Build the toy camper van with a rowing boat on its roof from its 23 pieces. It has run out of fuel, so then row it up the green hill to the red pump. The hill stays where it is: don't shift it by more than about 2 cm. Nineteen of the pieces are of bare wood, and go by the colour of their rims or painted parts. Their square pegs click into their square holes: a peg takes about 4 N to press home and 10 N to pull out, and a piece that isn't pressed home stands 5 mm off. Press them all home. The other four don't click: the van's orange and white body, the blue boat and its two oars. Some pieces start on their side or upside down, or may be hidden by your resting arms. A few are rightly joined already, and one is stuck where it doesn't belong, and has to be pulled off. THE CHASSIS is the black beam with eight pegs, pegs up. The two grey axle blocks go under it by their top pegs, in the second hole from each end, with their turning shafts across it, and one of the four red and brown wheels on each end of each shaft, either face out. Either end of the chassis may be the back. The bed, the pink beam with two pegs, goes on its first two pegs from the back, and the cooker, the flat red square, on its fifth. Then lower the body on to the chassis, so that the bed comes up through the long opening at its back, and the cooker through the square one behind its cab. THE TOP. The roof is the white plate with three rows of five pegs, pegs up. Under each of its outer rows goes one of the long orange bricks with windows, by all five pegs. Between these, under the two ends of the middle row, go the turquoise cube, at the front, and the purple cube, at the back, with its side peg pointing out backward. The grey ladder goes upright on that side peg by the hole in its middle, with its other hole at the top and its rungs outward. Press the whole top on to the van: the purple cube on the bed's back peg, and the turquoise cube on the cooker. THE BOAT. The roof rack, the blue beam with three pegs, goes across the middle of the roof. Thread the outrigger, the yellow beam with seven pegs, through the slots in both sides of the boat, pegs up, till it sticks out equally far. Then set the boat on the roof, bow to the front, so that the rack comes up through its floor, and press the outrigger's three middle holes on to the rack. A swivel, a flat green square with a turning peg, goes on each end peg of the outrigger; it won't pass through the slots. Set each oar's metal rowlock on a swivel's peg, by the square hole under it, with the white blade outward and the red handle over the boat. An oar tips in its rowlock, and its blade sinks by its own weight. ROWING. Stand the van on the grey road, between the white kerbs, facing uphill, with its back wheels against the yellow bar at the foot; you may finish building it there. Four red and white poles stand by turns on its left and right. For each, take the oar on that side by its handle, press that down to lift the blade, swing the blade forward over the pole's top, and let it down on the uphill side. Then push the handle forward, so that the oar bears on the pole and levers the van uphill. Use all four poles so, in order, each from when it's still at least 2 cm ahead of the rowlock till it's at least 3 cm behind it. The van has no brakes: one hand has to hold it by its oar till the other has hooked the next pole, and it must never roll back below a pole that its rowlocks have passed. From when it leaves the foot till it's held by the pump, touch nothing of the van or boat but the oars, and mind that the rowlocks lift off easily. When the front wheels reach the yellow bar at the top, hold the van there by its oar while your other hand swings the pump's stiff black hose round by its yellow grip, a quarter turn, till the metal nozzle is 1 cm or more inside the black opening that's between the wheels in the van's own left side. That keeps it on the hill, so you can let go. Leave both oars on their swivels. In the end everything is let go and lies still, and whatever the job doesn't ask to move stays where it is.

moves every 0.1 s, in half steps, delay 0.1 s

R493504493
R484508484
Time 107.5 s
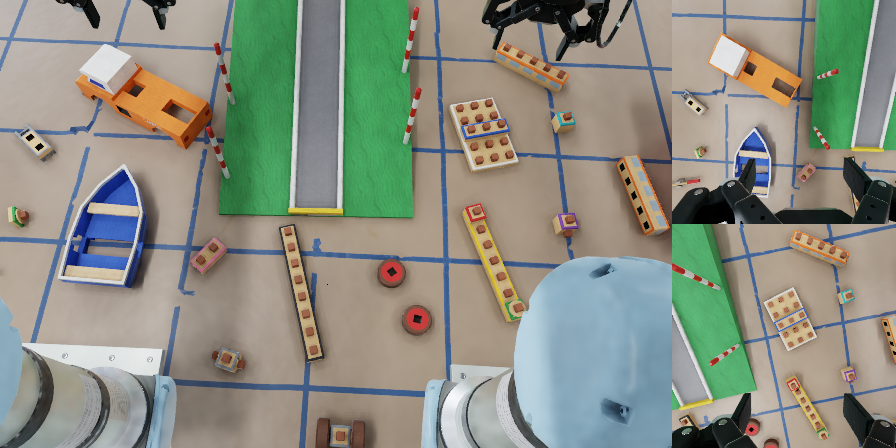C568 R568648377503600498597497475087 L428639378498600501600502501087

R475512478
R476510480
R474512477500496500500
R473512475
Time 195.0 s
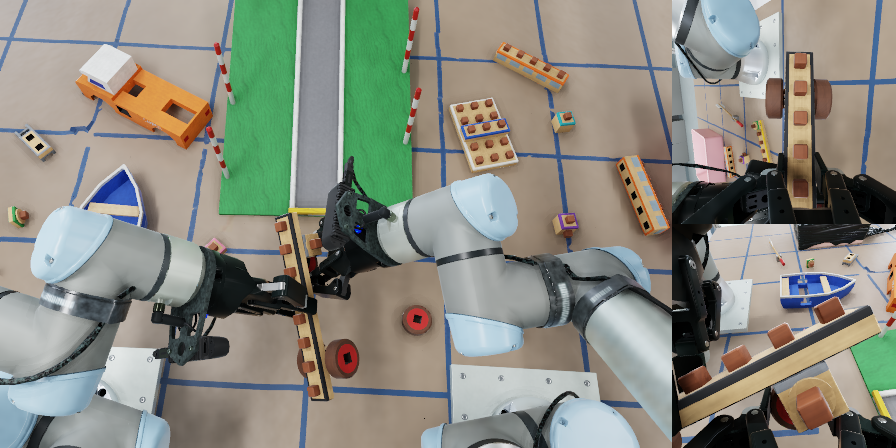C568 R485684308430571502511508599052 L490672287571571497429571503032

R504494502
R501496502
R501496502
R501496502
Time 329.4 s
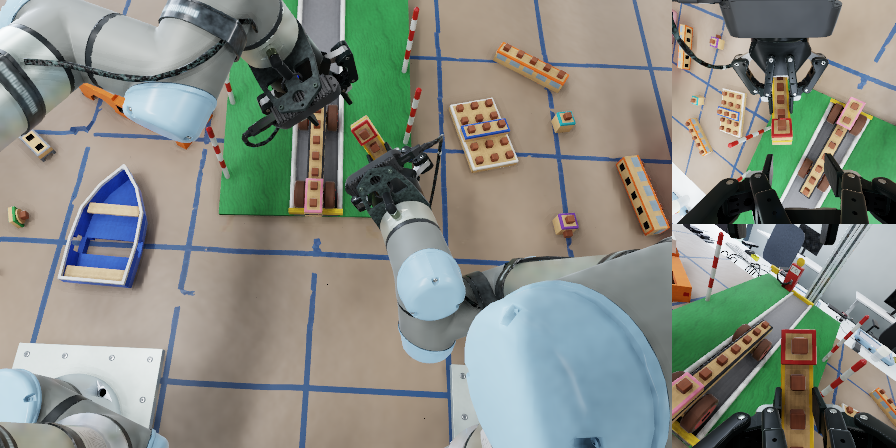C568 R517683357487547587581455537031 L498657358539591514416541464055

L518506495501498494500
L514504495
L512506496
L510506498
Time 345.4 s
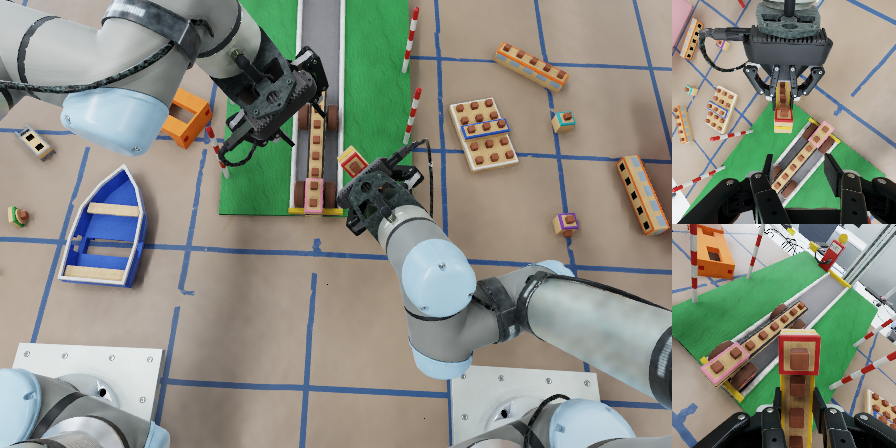C568 R513687345481565574574460554032 L488650345538592508426536443055

R484514477481490494490 L459510483484484499500
R484514477481488494490 L456510482484482499500
R483514475481488494490 L456510482484482499500
R486510480484490494490 L465508485487486499500
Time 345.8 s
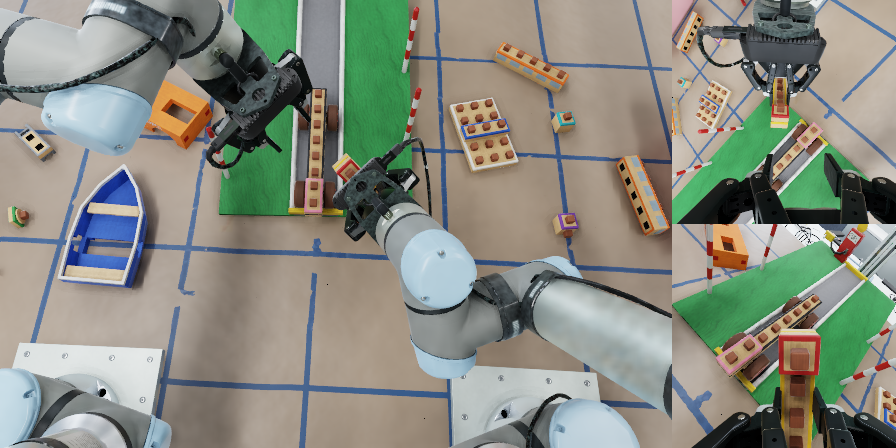C568 R511689342480571567570463560032 L484651344538592505430532436055

R486512480484490494490 L465510485486484497500
R486512480484490494490 L464512484486484497500
R485514479483488493490 L461512483483482497500
R485516479482488491490 L457514481483482497500
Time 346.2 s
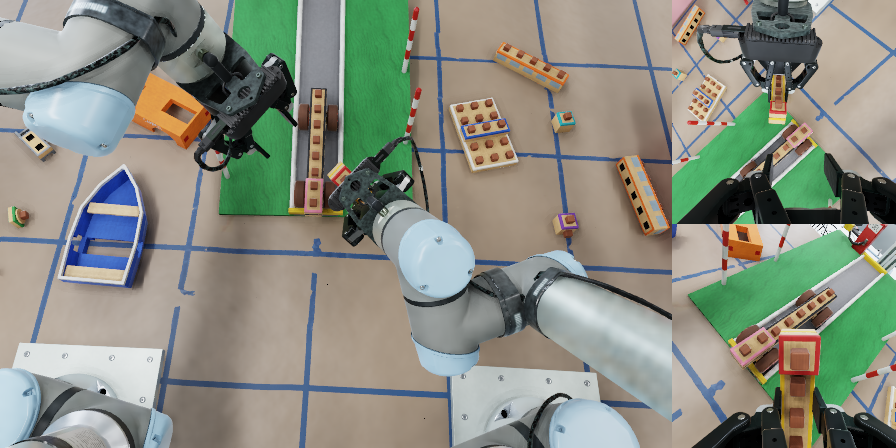C568 R510690340479576561567466566032 L479652342539592502435529430055

R484516477480488492490 L456514482483482497500
R484516477480488492490 L456516482483482497500
R484516477480488492490 L456516482483480497500
R484516477480486489490 L457518481482480495500
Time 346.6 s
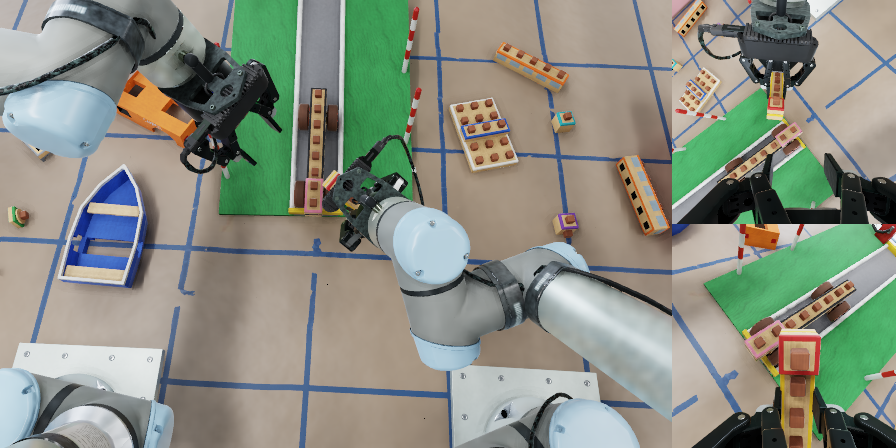C568 R508693337479582554562469572032 L474654340540592499441525423055

R482516478480486489490 L457518481482480495500
R482516478480486489490 L457518481482480495500
R482516478480488489490 L457518481484480494500
R484518480480488489490 L457520481484480494500
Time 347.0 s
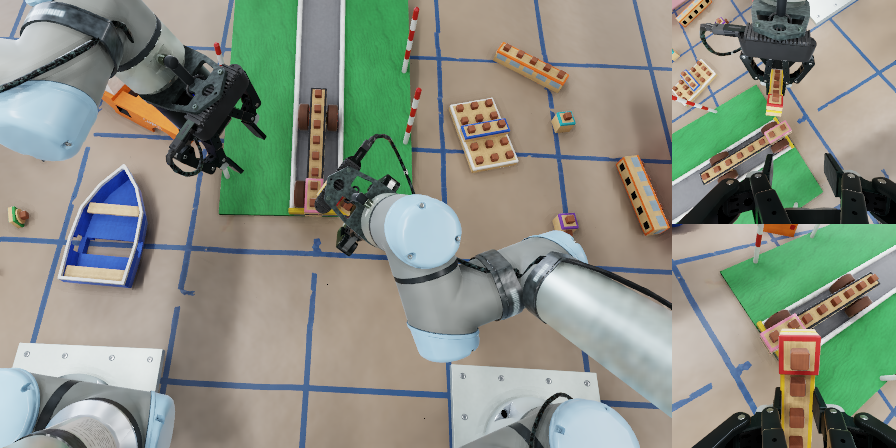C568 R506695334480587546557473577032 L469656338542591496448520417055

R485518479480488489490 L457520481484480494500
R485520479480488489490 L459522480484482494500
R485520479480486489490 L459522480484482494500
R487516485484490491490 L467518484487486495500
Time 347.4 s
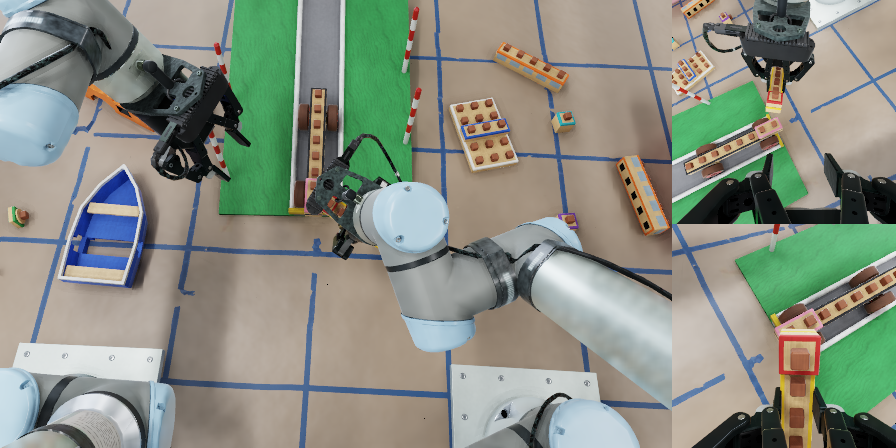C568 R505697332482591537552477582032 L464658336544589493455515412055

R487516485486490490490 L470518485487486495500
R487516485486490490490 L470520485488486494500
R486518483485490489490 L467522484487484495500
R487518482484488487490 L465526481485482493500
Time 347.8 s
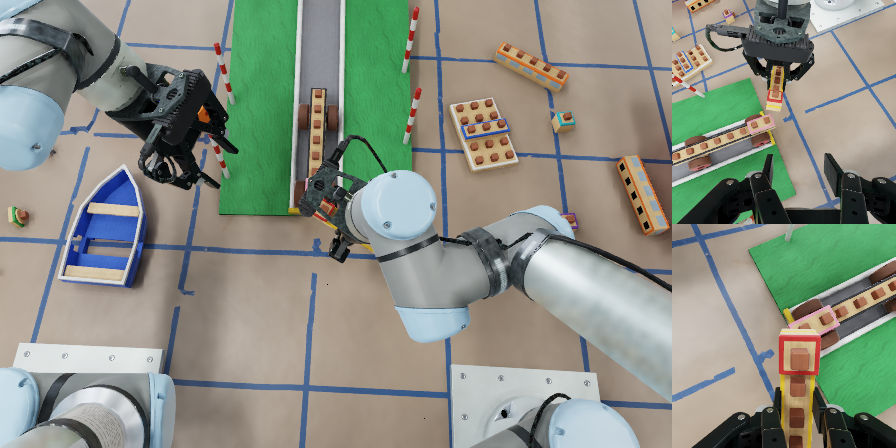C568 R503699330484594530547480586032 L460660334547588491461511409055

R486520480482488488490 L463526482485482493500
R489516484486490490490 L470522485488486494500
R486518483485488489490 L473524485488486494500
R485522481484488487490 L474528484488486494500
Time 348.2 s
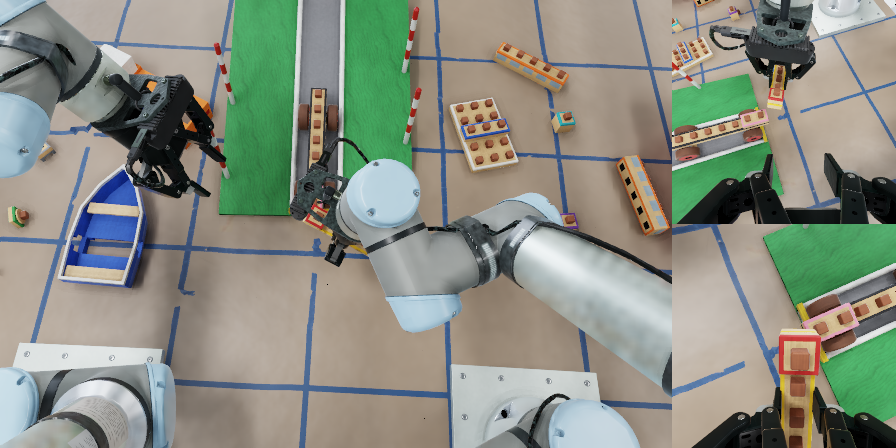C568 R502701327487596523543484589032 L456663332550586489468507406055

R484526480480486485490 L475532481487484492500
R482528478479486483490 L475534481487484492500
R482530478479486483490 L483534483490486492500
R484530480480486482490 L490532485492488496500
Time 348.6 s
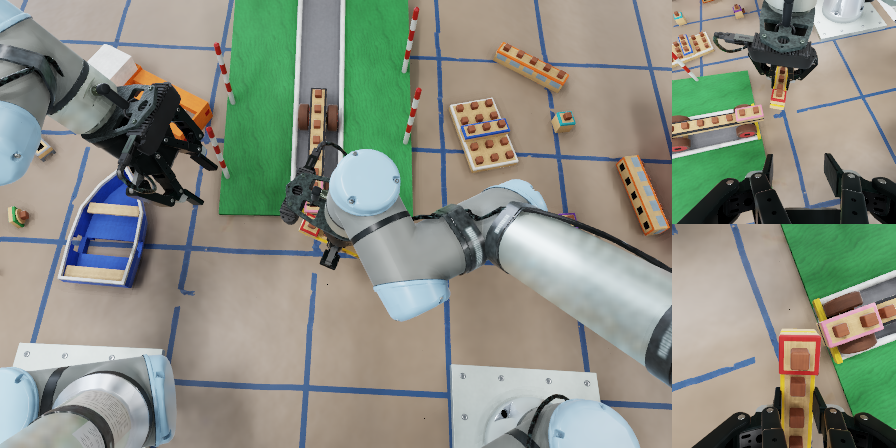C568 R500704325492599515537489592032 L452666330553584488474503403055

R486528480481486484490 L495528489495492496500
R486528480483486485490 L499524491496494498500
R487526482485488486490 L501522494
R489520488488490489490 L501516494
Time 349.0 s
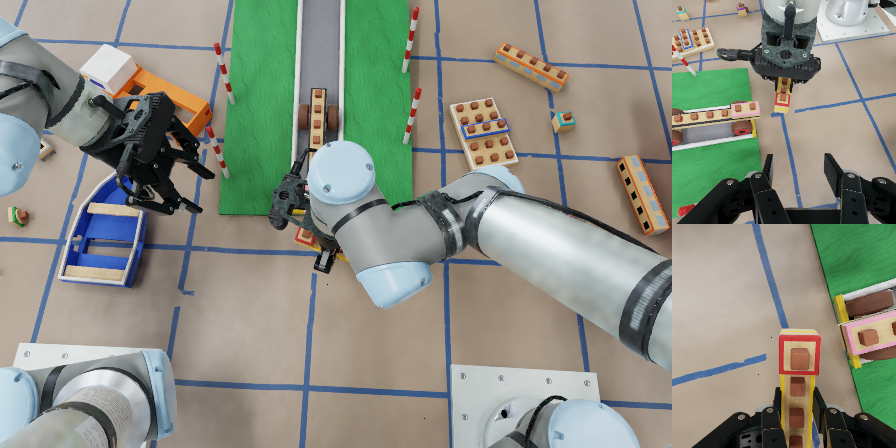C568 R498708323498600507531494595032 L452670329555583488478501403055

R490518490490492490490 L502512496
R492518491492492491490 L501508497
R493518493492494491490 L502504499
R493518493492494491490
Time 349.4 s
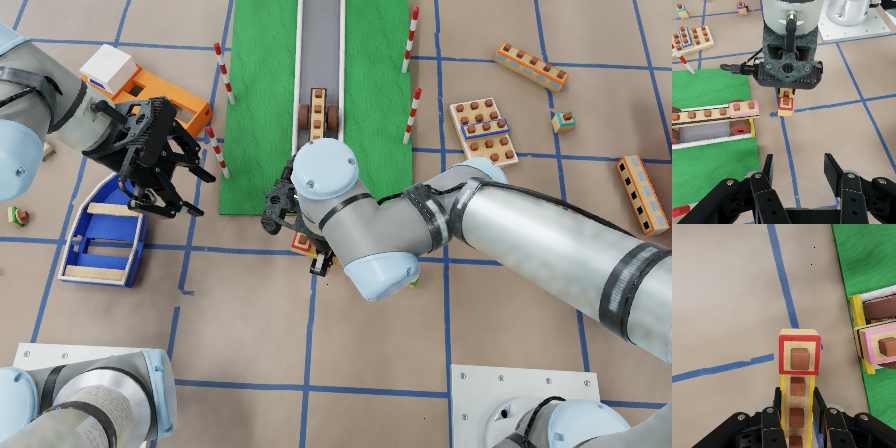C568 R497710321502600502527497596032 L452671329556582488478500402055

R494516495493494493490
R494514495493494493490
R495514493494494495490
R497512495494496495490
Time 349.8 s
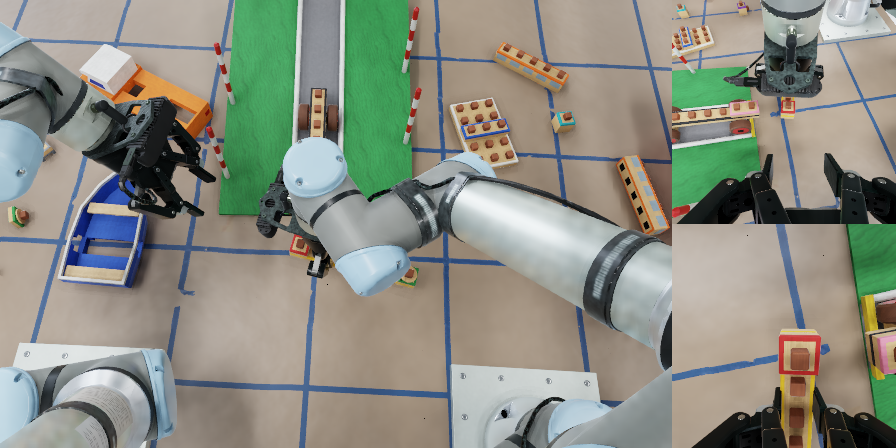C568 R496712320505600499525500597032 L452671329556582488479500402055

R497510495497496495490
R496510498497496495490
R496510498
R497510499
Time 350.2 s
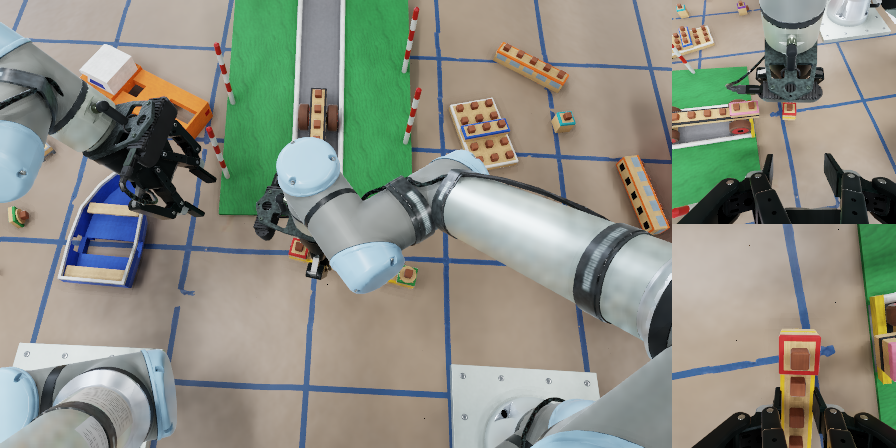C568 R496714320507600497523501597032 L452671329556582488479500402055

R497508499
R497508499
R497508499
R497508499499500498490
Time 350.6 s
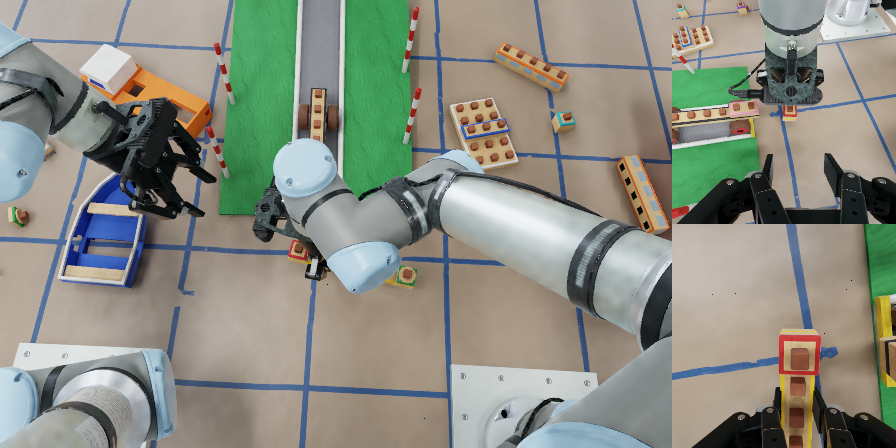C568 R496715319508600497523501597032 L452671329556582488479500402055

R497508499
R499508498
R497508499499498498490
R499508498
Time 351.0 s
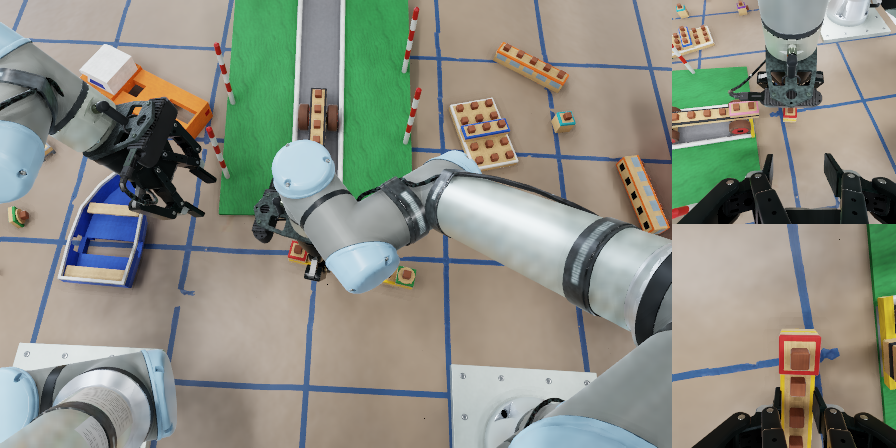C568 R496716319509600496523502597032 L452671329556582488479500402055

R498508501
R498506501
R498504501
hold
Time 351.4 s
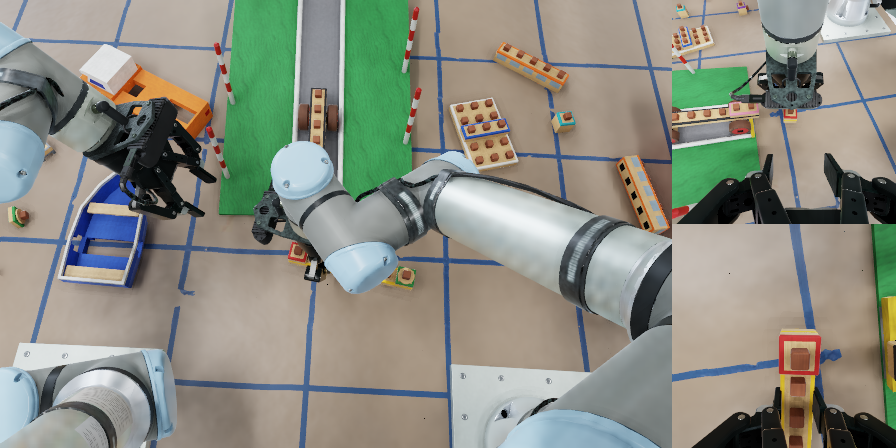C568 R496717319509599496522502597032 L452671329556582488479500402055

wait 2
R500506500
R500510500
R500514500
R500518500
R502518499
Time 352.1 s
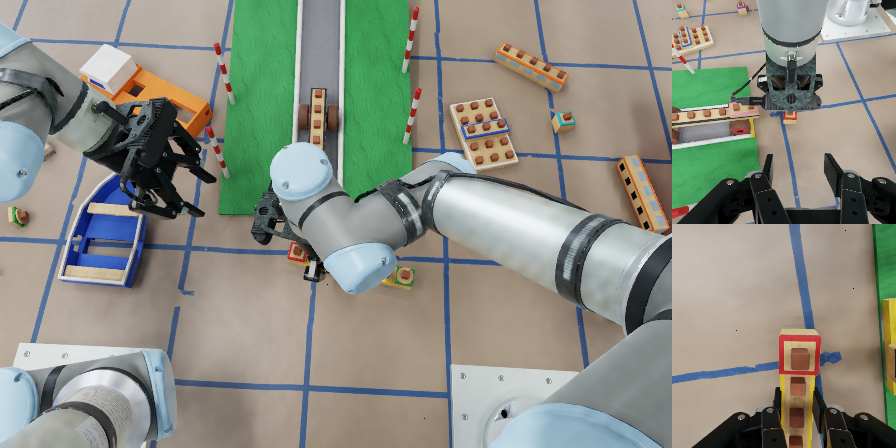C568 R495718319509600496522502598032 L452671328556582488479500402055

R502518499
R502516499
R501514497
R501514497
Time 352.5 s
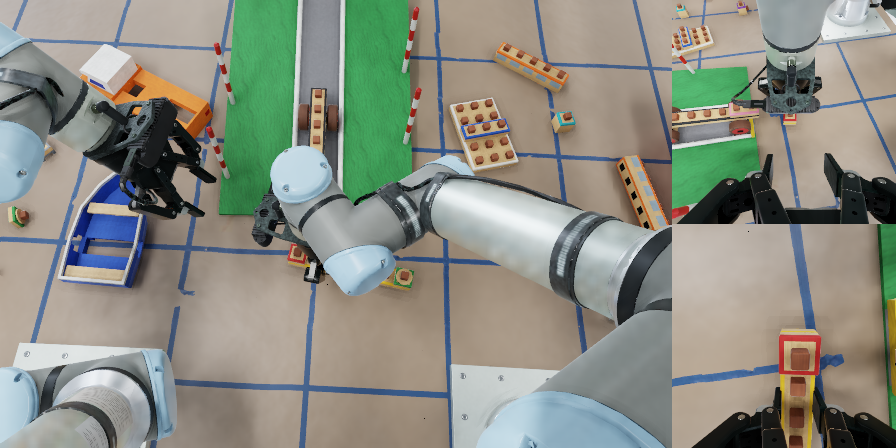C568 R495720319509600496522502598032 L452671329556582488479500402055

R501512497
R502512499
R503510498497500499490
R503510498
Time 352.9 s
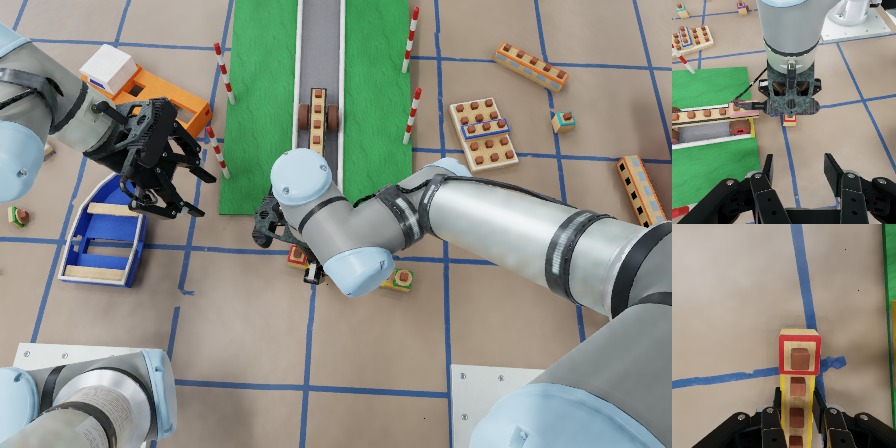C568 R495721319509600496522502598032 L452671329556582488479500402055

R503510498
R502510499
R502510499
R502508499
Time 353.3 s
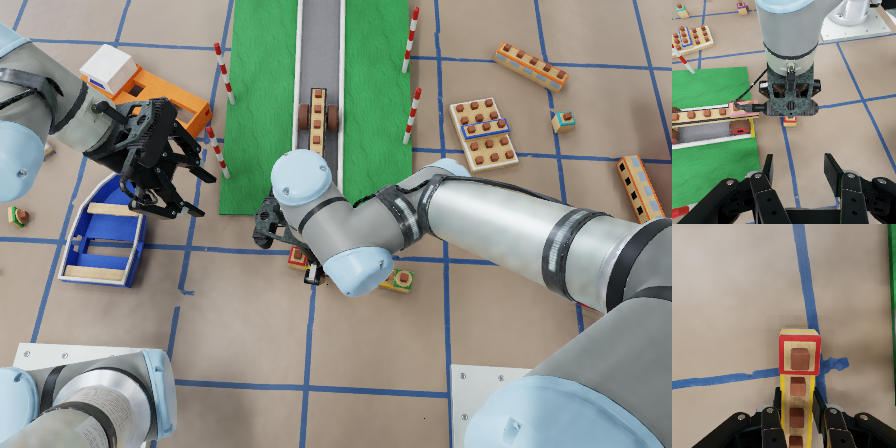C568 R495722319509599495521502598032 L452671329556582488479500402055

R502508499
R502508499
R502510499
R502508499
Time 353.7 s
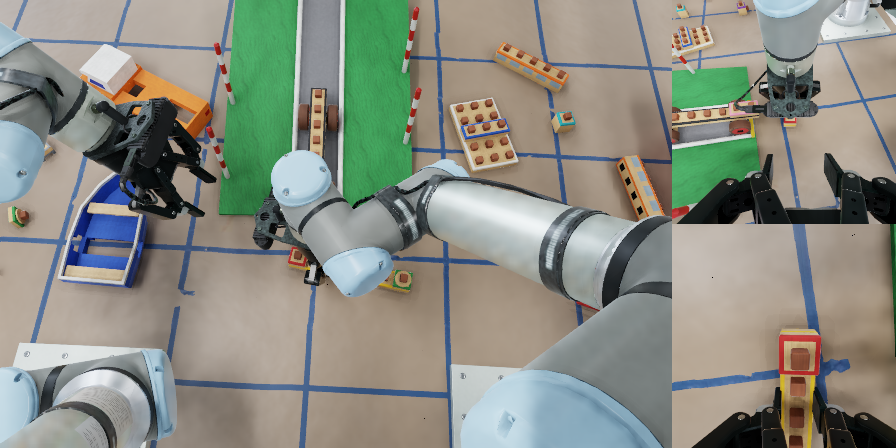C568 R495723319509599495521502598032 L452671329556582488479500402055

R502506499
R502504499
R502504499
hold
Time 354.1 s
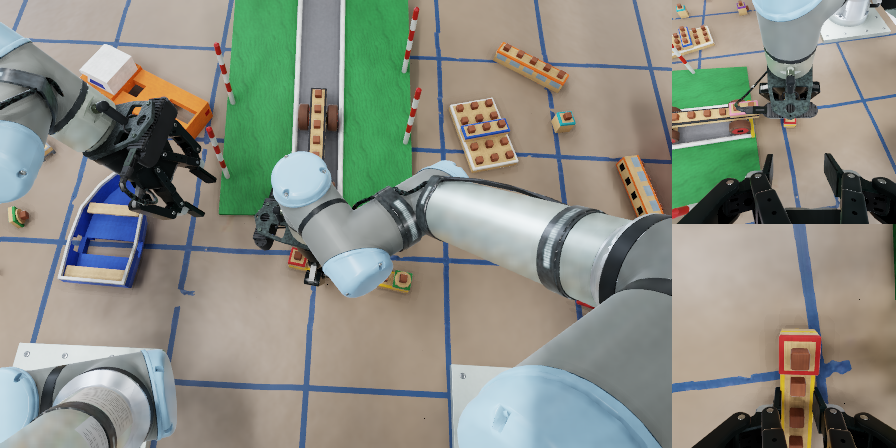C568 R495724319509599495522503598032 L452671329556582488479500402055

hold
R502500499500500500518 L506510498
R502500499500500500518 L512520496
R502500499500500500518 L518528495
R500498500501500502518 L523536494
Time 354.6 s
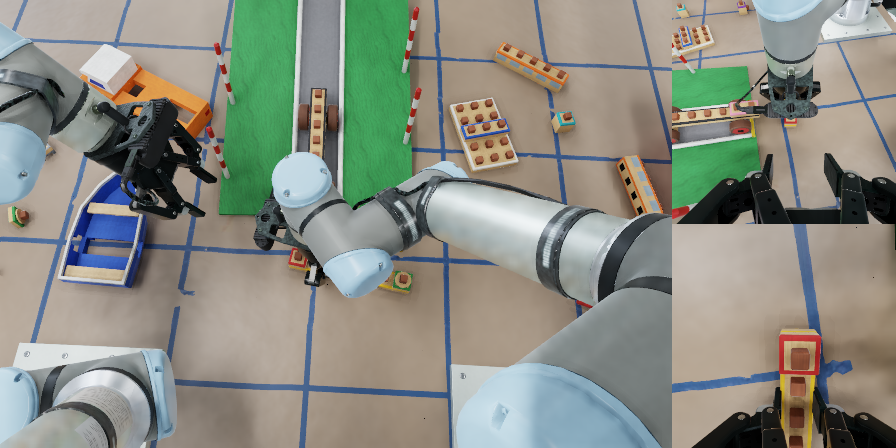C568 R495724319509599495522503598034 L452672329555582488479501402055

R500498500501500504513 L527538493
R498496501502500506500 L527540493
R498496501503500508500 L529542492
R498496501504500509500 L529542492
